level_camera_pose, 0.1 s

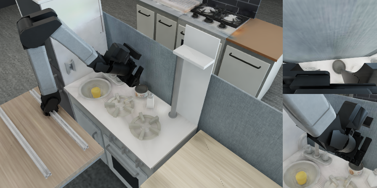R -45 715 823, 57 60 55, 64 9 -76, 74. Camera 796, 0 70 71, 100 0 0
R489679456557560555564509424074

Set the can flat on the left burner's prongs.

R492680451563559550560503420074
